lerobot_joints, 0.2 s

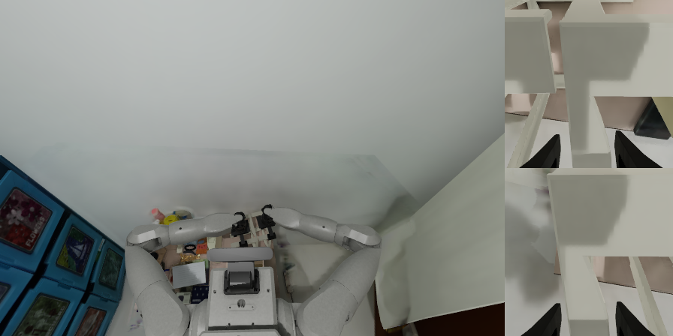R joints -70 -48 90 112 37 35 71, 513 -95 207, 17 4 -98, -25 97 0, 37. L joints 71 40 -92 -114 -30 0 83, 473 51 204, 16 5 -99, -24 97 1, 38. Camera -54 -46 1386, 65 2 -76, 0 -100 -3
{"right_j1.pos": -70.4, "right_j2.pos": -48.0, "right_j3.pos": 90.3, "right_j4.pos": 111.6, "right_j5.pos": 37.5, "right_j6.pos": 35.2, "right_j7.pos": 71.1, "right_grip.pos": 41, "left_j1.pos": 70.6, "left_j2.pos": 39.9, "left_j3.pos": -92.4, "left_j4.pos": -113.9, "left_j5.pos": -30.2, "left_j6.pos": 0.0, "left_j7.pos": 82.9, "left_grip.pos": 42}

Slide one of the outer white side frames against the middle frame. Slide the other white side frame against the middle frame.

{"right_j1.pos": -71.5, "right_j2.pos": -48.2, "right_j3.pos": 89.9, "right_j4.pos": 112.4, "right_j5.pos": 35.4, "right_j6.pos": 35.1, "right_j7.pos": 72.9, "right_grip.pos": 43, "left_j1.pos": 71.3, "left_j2.pos": 40.2, "left_j3.pos": -91.6, "left_j4.pos": -114.7, "left_j5.pos": -29.2, "left_j6.pos": -0.2, "left_j7.pos": 84.1, "left_grip.pos": 42}
